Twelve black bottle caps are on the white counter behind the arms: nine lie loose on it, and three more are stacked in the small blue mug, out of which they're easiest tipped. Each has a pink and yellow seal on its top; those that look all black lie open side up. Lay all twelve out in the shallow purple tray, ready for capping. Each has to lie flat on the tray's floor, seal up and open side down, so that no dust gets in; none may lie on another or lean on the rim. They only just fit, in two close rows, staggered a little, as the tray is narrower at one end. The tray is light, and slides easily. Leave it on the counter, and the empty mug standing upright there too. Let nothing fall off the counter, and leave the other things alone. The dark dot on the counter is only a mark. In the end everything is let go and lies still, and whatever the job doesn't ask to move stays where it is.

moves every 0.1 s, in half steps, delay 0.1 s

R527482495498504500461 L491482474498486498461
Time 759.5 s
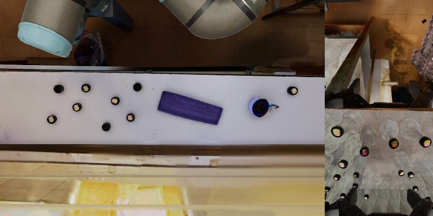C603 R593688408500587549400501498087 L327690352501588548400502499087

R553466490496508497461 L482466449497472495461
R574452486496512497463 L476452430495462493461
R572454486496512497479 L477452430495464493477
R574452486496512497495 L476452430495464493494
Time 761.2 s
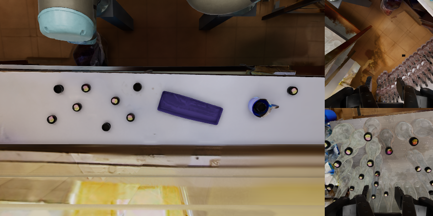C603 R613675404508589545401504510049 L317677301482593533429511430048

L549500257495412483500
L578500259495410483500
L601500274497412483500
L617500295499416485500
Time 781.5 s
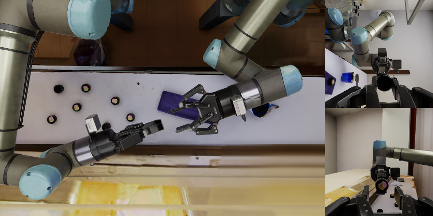C603 R506658206406499465465500594048 L497659203593500536500400500029

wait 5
R492500498 L507500504
R482498496 L517500506
R475498493 L525500509
R475496493 L525500509
R485498495500500500460 L515500507
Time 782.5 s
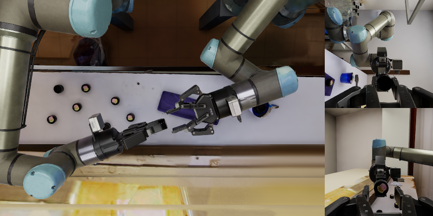C603 R502659206406500465465500594048 L500659204593500536500400500029

R492498498500500500460 L505500503
R500498498500498500460
R500498500500500500470
R500498500500500500471
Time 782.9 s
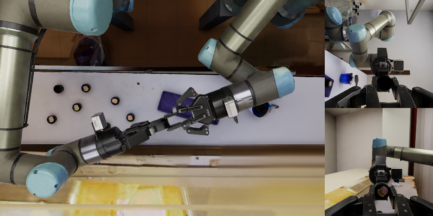C603 R501659205406500465465500594029 L501659204593500536500400500029

R500498500500500500471
R500498500500500500471 L500500500500500500519
L500500500500500500519
R504498503 L498500500500500500519
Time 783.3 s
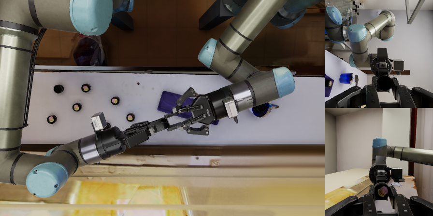C603 R501659205406500465465500594029 L501659204593500536500400500031

R508500502 L494500499500500500514
R519500506 L483500494
R527500509 L473500491
R532500513505500487490 L468502487497502514500
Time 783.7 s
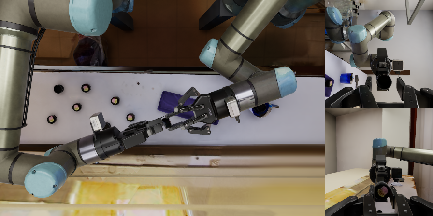C603 R504659206406500465465500594029 L498659204593500536500400500048

R532502513508502473490 L468504487493504525500
R532500513510504461490 L470502488488504538500
R530500512510504459490 L470500488487504542500
R528500512511504457490 L472500488489504545500
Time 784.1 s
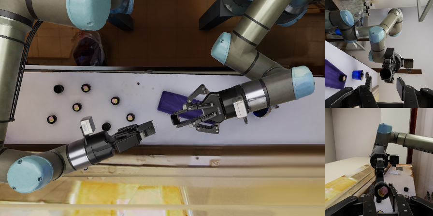C603 R509659208408521468467501594029 L493660201592521533520402506048

R528502512511504457490 L473502491489504545500
R525502509511504457490 L475502493487504544500
R523500509511504455490 L479502494487504544500
R521500508511504455490 L479502494487504544500
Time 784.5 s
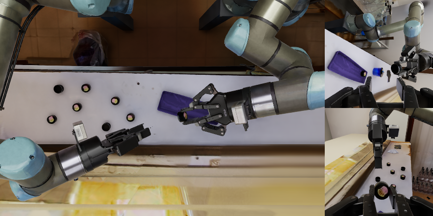C603 R513660210415545472470503595029 L489660200585545529544411511048

R521500508511504455490 L481502492489504545500
R523496509513502458490 L479496492487504544500
R523490509513504458490 L477490491487504542500
R527486509513504456490 L473484491487504544500
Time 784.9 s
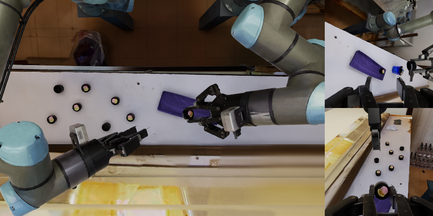C603 R518659212433571479473503596029 L484660198567571521569430517048

R527486509511504455490 L473484491487504544500
R527486509511504455490 L474486489489504545500
R525488509511504457490 L473488491489504543500
R515492505508504473490 L483492492492502527500
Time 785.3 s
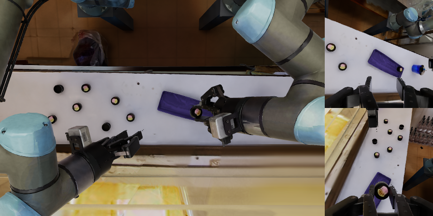C603 R523657214455588487477503597029 L479657197544588514586454519048

R506498501504500489490 L493496496496502511500
hold
hold
hold
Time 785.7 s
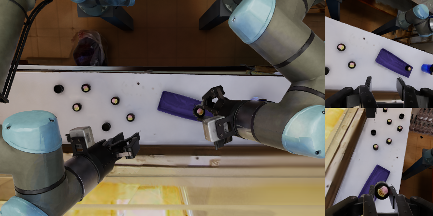C603 R523657214460591488477503597029 L478657196540591512589458519048

hold
L493510494499500504500
L477538483498500510500
L453578470496500520500
L432614462492500529500
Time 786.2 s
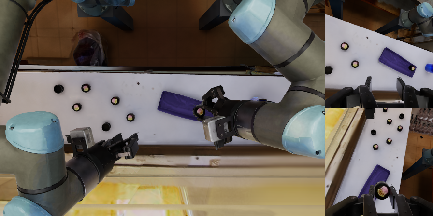C603 R523656214460591488477502597029 L475663193535593511591463520048

L415636458491502535500
L408646463488504538500
L408642471490504537500
L416628483491504535500
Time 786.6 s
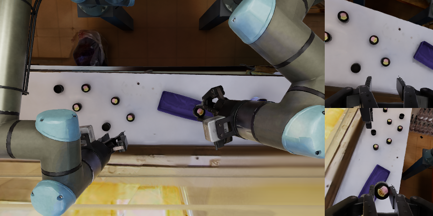C603 R523656214460591488477502597029 L459689186513599504597487520048

L433602490492504527500
L456564497494504517500
L480528500496502507500
L494506501
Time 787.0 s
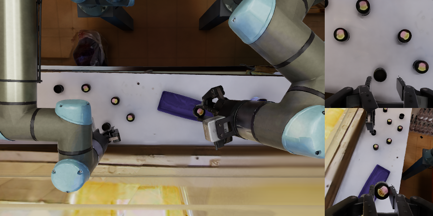C603 R523657214460591488477502597029 L450702185501600500598499518048

hold
hold
hold
R512560472503500484490
R545688421512502451490
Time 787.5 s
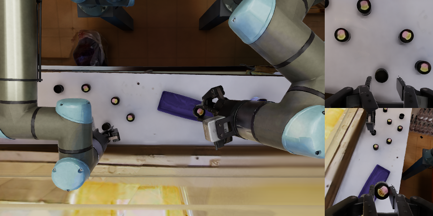C603 R523657213460591488477502597029 L449702185500600500598500518048

R587800391520506422490
R572722427515506444490
R559646463512506462490
R523552488505504487490
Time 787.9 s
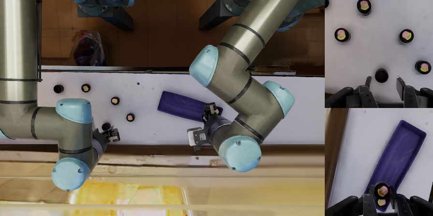C603 R535697199495600498480501598029 L449702185500600500598500518048

R518540491504502489490
hold
hold
hold
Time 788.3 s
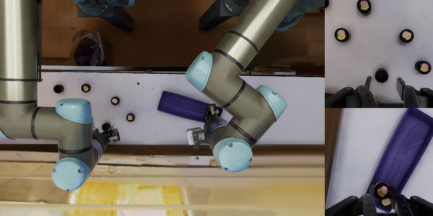C603 R538702198500600500481500598029 L449702185500600500598500518048

hold
R500506500 L498506502
R502510500 L495512503
R502514500 L493516505
R504512501 L493516505
R502516500 L496518501
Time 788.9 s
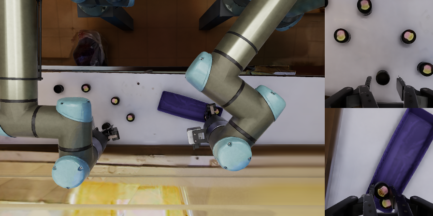C603 R538704198500600500481500598029 L448705186500600500598500518048

R502520500 L500524500
R504516499 L500526500
R511508496 L500528500
R509502496 L500516500500500500460
